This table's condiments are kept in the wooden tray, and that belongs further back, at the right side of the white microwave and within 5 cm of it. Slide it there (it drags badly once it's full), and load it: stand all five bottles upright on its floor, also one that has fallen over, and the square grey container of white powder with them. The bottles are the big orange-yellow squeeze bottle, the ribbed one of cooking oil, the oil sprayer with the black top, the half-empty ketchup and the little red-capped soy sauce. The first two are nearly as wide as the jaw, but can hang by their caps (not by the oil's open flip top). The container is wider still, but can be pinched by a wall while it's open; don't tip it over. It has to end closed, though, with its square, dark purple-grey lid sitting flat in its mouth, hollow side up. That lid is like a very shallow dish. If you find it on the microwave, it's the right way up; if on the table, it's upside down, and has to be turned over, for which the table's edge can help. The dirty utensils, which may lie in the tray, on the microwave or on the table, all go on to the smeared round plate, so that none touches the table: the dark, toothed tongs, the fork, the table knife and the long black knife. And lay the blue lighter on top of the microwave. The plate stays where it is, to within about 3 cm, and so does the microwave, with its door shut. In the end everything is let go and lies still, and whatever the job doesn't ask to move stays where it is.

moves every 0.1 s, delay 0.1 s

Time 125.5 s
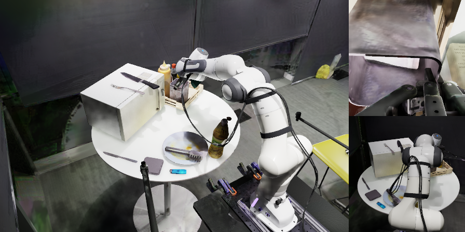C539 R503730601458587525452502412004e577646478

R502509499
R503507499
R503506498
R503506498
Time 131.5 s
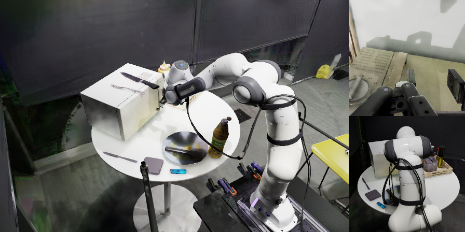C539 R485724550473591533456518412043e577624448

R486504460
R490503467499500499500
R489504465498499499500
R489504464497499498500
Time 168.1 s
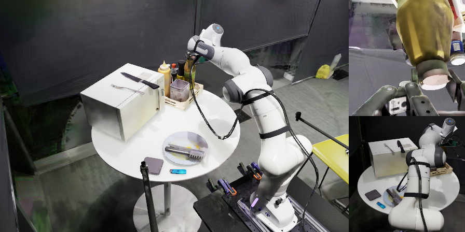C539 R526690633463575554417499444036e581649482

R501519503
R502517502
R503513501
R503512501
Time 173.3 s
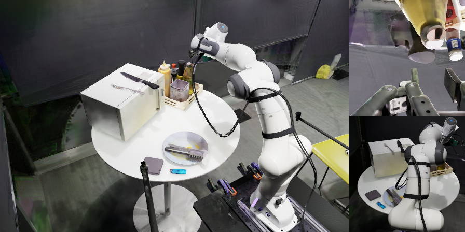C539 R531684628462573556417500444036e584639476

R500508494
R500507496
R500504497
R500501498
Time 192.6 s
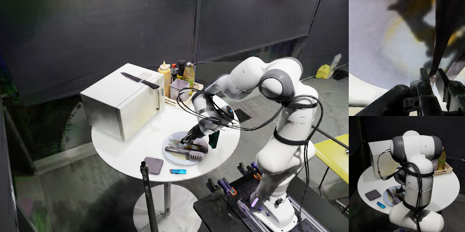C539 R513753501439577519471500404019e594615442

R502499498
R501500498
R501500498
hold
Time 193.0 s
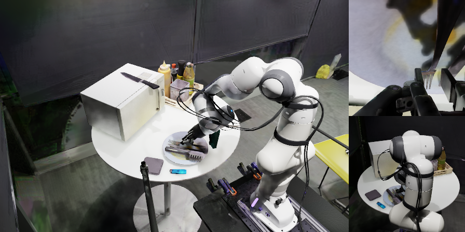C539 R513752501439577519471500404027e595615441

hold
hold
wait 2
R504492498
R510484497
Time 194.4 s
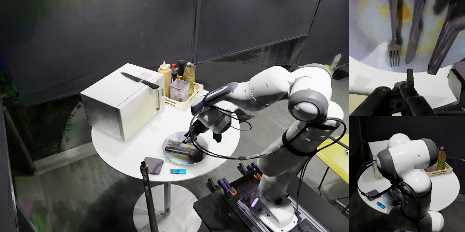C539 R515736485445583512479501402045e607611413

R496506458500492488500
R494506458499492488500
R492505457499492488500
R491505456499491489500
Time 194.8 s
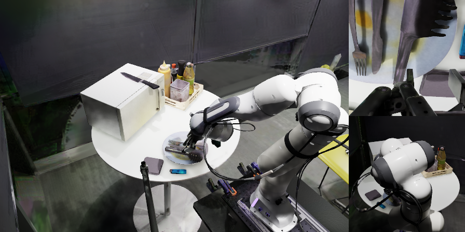C539 R514738471456589507488502401045e609612405

R491504460499492490500
R494502474499494493500
R493506483499496494500
R492509489499496495500
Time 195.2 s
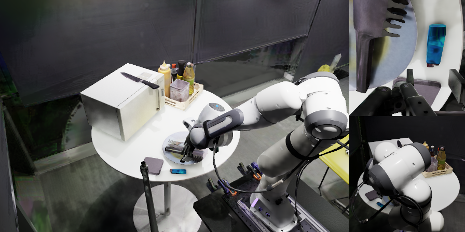C539 R512740458464593503495501400045e610613400

R490512490499497496500
R488513491499497497500
R487511493498497498500
R485510498
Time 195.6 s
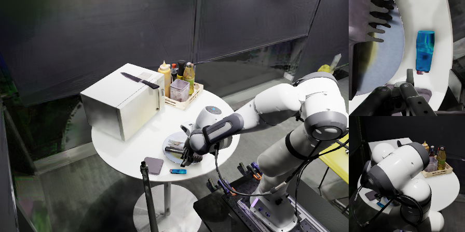C539 R512743454468595501498501400045e609613400

R484509502
R482509503e479497522
R481509503e478497524
R480508503
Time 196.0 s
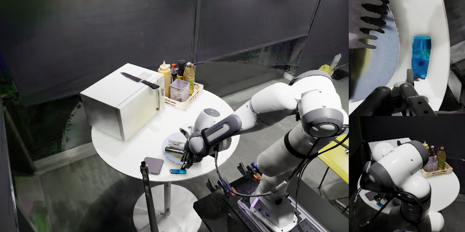C539 R512746453470595501499501400045e607613402

R480506503
R481503503
R482501503
R483499503
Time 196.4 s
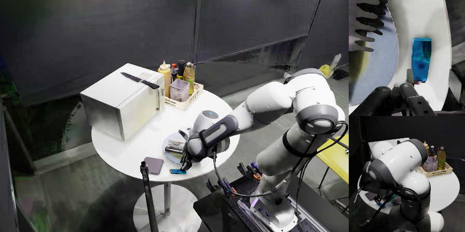C539 R511748452471596501499500400045e604612405

R484498503
R484498504
R486499503
R491500502
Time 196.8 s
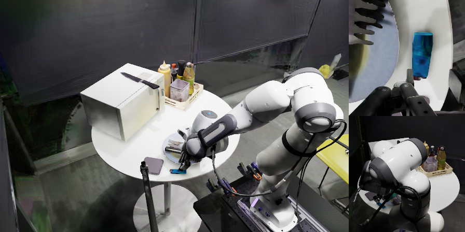C539 R509748453469595501499500400045e603612406

R495501501
hold
hold
hold
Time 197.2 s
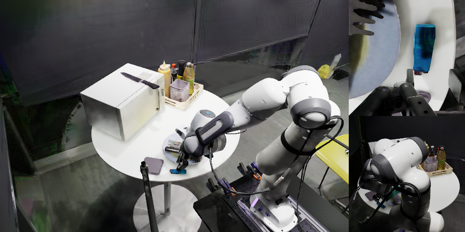C539 R507748453468595499499499400045e601612409

R502499500
R502499501
R502499501
R502499501
R502499501
R502499501
R502499501
R500508501501501499500
R497515502
R497517500
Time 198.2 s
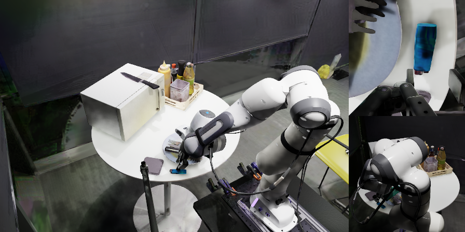C539 R507748454468595501501501400045e601612410

R495521498498502499500
R494522497497503500500
R494521497497503500500
R494520496497502500500
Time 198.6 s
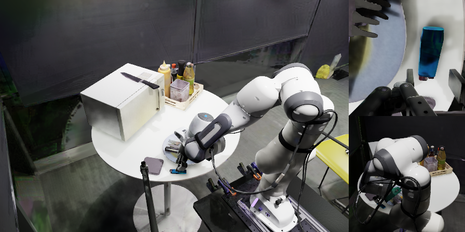C539 R506752455469595503500503400045e598612416

R494518495497502500500
R495516495497502500500
R496515495496502501500
R497515495497502501500
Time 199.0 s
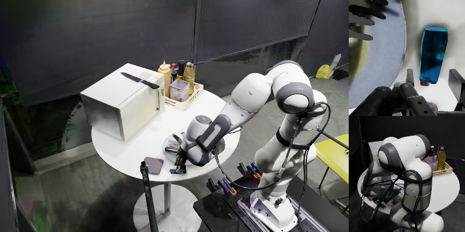C539 R504756455470595503500503400045e594612425

R497514496497502500500
R499512497497502500500
R500510495497502500500
R500507494497502500500
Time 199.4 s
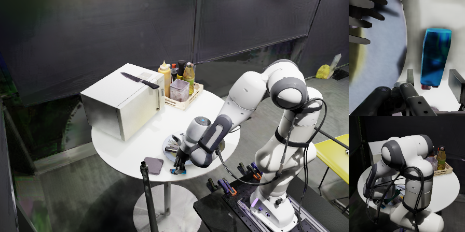C539 R503758455469595502500502400045e593613430

R499505495
R499504495
R499504495
R499504496499501500460
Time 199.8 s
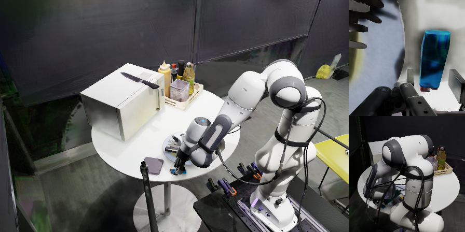C539 R504759454469595501500501400045e593613431

R499503498499501500460
R500502499499501500460
R500501500500500500468
R500501500500500500474
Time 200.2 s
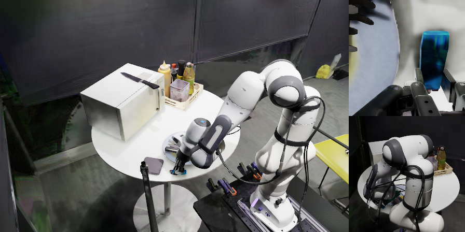C539 R503759454469595500499500400026e592614432

R500501500500500500474
R501501500500500500474
hold
hold
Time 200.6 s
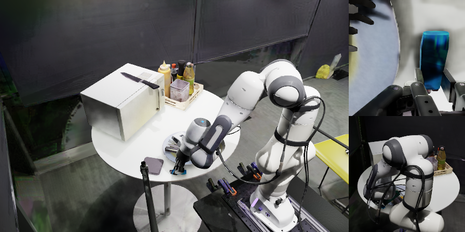C539 R503759454469595501498500400026e592614432

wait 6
R501494500
R501488500
R500475501
R498463504
R485447517500502501490
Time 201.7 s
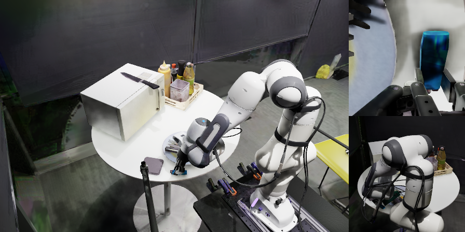C539 R504758453469595499497498400026e593613429

R473436528500505502490
R463433538500508503490
R458435545498510504490
R456440548497511504490
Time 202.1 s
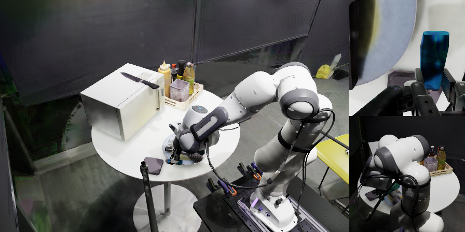C539 R497744461466594500492498400026e597612418

R455444548497511504490
R453447547497511505490
R450449544497511506490
R448451542497511507490
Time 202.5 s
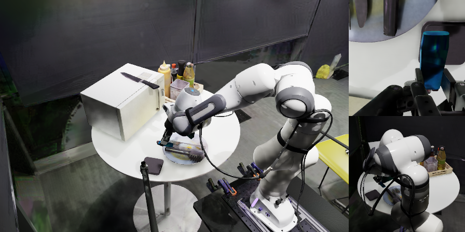C539 R485728477462592506480498402026e596612421

R446451542498511507490
R445451544500512508490
R444450545502512509490
R444450547507512511490
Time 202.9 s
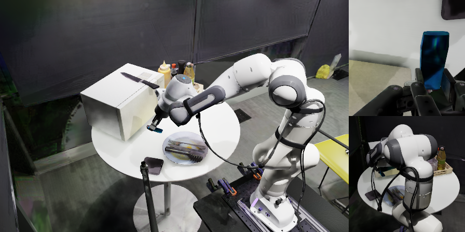C539 R472715491457589513469499405026e595613433

R444451547511512511490
R446454543515511511490
R447455540518511510490
R452458538517509509490
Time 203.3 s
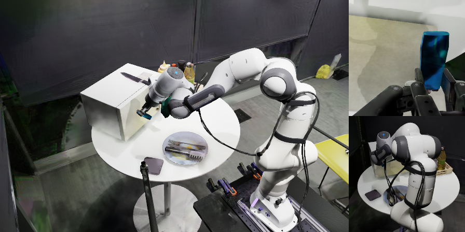C539 R458704505451582530458508410026e592617445

R455460536515508507490
R458462537512507506490
R468469531509506504490
R469470532503506501490
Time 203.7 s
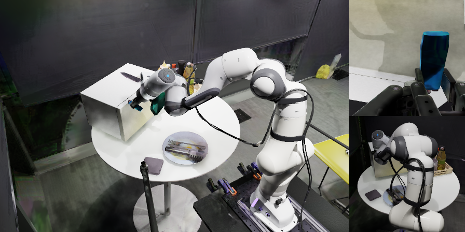C539 R447696514448573544452517414026e586620450

R469470534499505499490
R465466538496505499490
R469471530496503499490
R467476530491502498490
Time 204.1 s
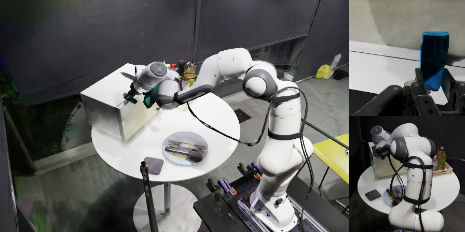C539 R440691523450573547448517417026e581625455

R466481529486501497490
R465482529484500497490
R466487527484499498490
R469494522486499499490
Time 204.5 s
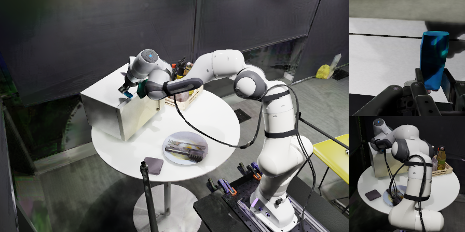C539 R433688531453579540446510416026e574633462

R473498517487499499490
R480495510491499500490
R485494504494498500490
R491493500496498501490
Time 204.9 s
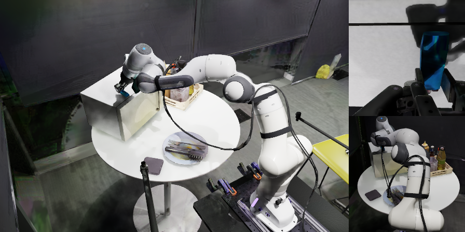C539 R427692537455583532446503416026e567643467

R495493497497499500490
R497491496497499500490
R497492496
R498495496
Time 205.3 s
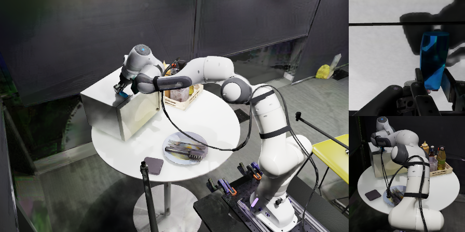C539 R426694538454583531446502416026e565646468

R498498496
R498498496
R498498496
R498498496
R498498496
R498498496
R498498496
R499497497
R499497498
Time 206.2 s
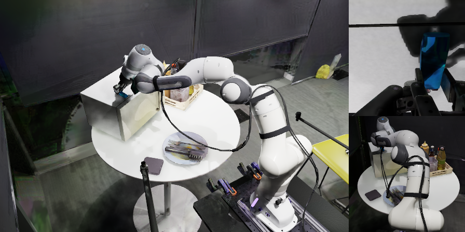C539 R426694537454584529447500415026e565646469

R500496500
R501495501
R501495502
R501495503
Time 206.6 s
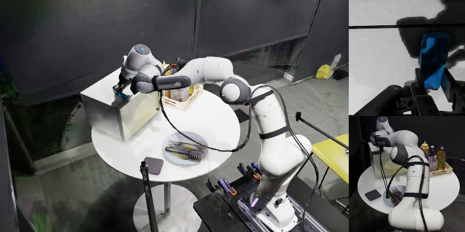C539 R425695536454584528447500415026e564647468

R501496503
R501497502
R501498501
hold
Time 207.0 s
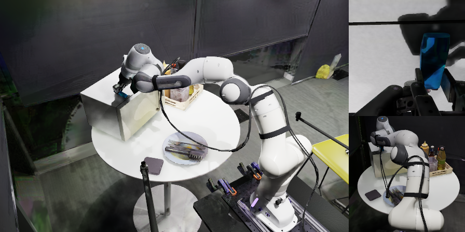C539 R425694537454584528447500415026e564647468

hold
hold
R501500500500500500526
R501500500500500500526
R501500500500500500526
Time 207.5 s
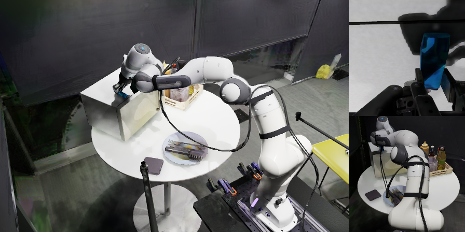C539 R425694537454584528447500415030e564647468

R501500500500500500518
R501500500500500500509
hold
hold
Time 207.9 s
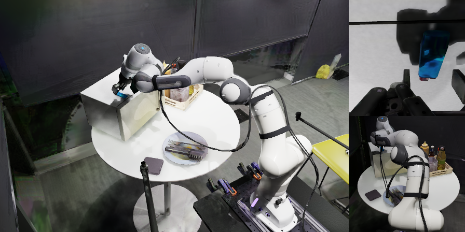C539 R425694537454584529447500415052e564646468

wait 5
R505492498
R508484496
R513467492
R518454488
R528451497499501498500
R536454507498502496500
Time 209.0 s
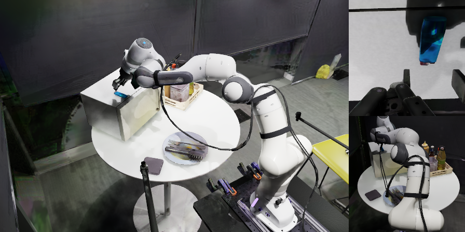C539 R427684537453583529447499415052e566643467

R540473519498502496500
R540489527497502496500
R536501529497502496500
R535507528496503496500
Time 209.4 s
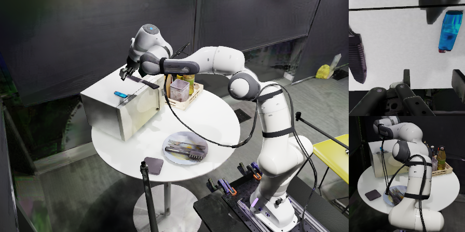C539 R439674543457585529444500417052e571638466

R535507527496503496500
R534505525497503496500
R534504527497503496500
R534503527497503496500
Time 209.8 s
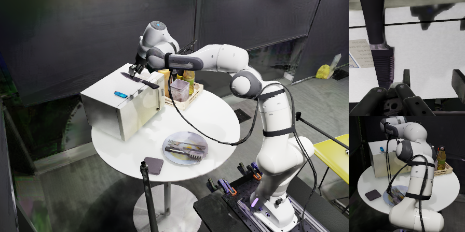C539 R449677553461588527442499419052e575638469

R532503526498503496500
R522501518498502497500
R514505515
R508509512
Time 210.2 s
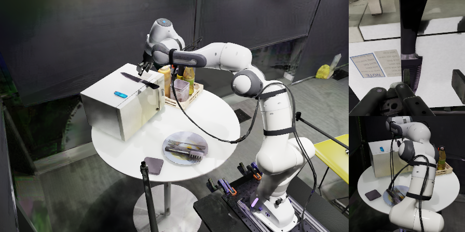C539 R459678560465590527440500420052e577638471

R506512513499501499500
R504514513
R502513511
R499511509
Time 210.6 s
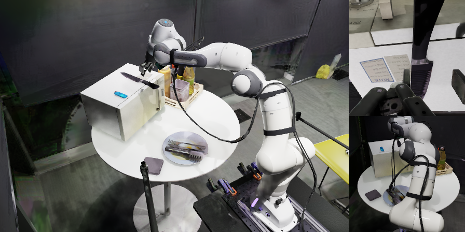C539 R461681563466590527439501421052e578639472

R496510507
R494510507499501500500
R493510507
R492511508
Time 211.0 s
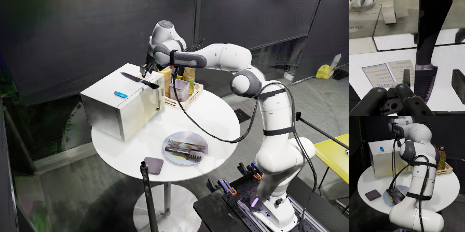C539 R462683564467591526439500421052e577640473

R492509507
R492506506
R493503505
R493501505
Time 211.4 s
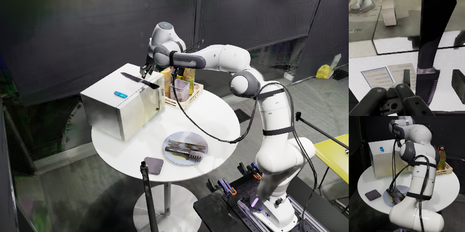C539 R462686565467591525439500421052e577641474

R494501505
R494501504
R495502504
R497502503
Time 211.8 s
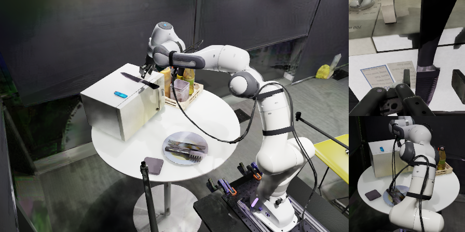C539 R461686566467591525438500421052e576642474

R499501502
hold
R502499501
R502499500
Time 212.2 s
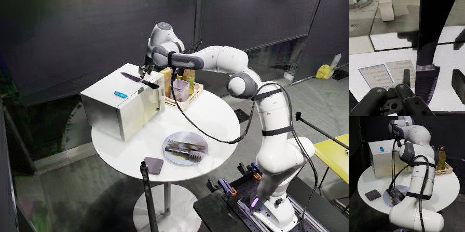C539 R460686566467591525438499421052e575643474

hold
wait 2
R498509500
R496516502500501500500
R496517502
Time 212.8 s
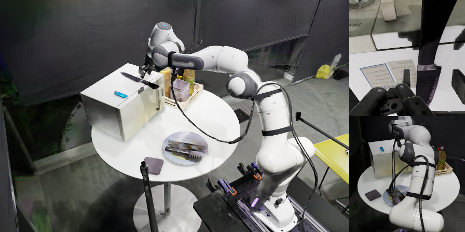C539 R460686567467591526438500421052e575643474

R494519504
R493517505
R492514506
R491511506501501503500
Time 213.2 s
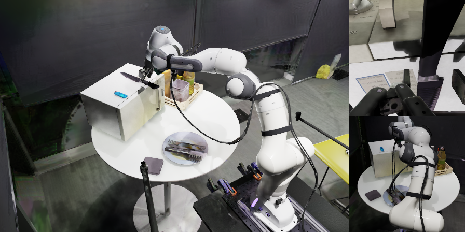C539 R459692567469592525439500421052e574645475

R491509507502502503500
R491508507502502503500
R492508507501502503500
R492508506501502503500
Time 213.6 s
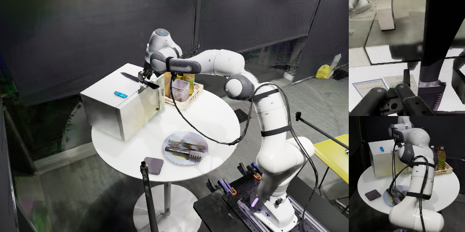C539 R458695567469592525439501421052e573647476

R492507507501502503500
R492504506501502503500
R493502506501502503500
R493500505501502503500
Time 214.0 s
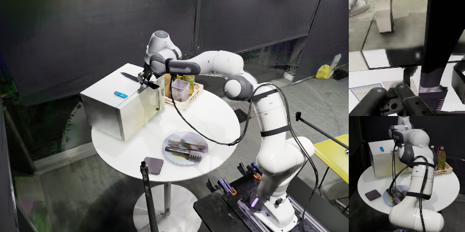C539 R458697568469592525439500421052e572648476

R494499505501502503500
R494499505501502503500
R495500504
R497500503501501501460
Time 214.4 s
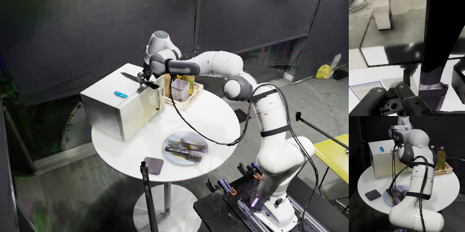C539 R457697569468591525438500422052e572648476

R499500501501500501460
R500500500500500500460
R501500500500500500461
R501500499500500500471
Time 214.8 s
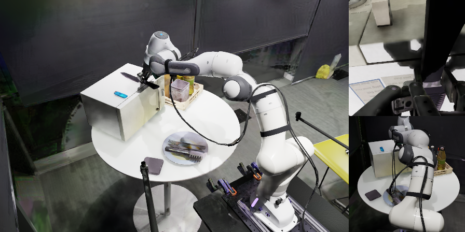C539 R456697569467591526438500422028e571649477

R501500499500500500474
R501500499500500500474
R501500499500500500474
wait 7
R502500499
R502501499
R502501499
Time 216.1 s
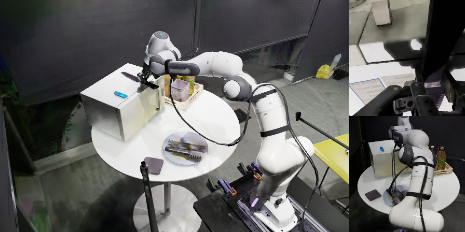C539 R456697569466590527437500422027e572649477

R502501499
R502501499
R502501499
R502501499
R502501499
hold
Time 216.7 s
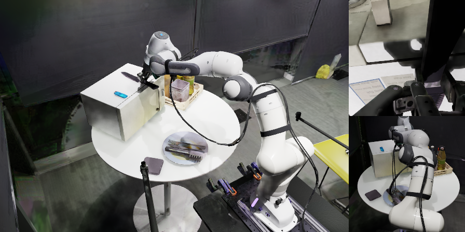C539 R456697569466590527437500422027e572648476

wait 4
R500494500
R500488500
R502477499
R503465498
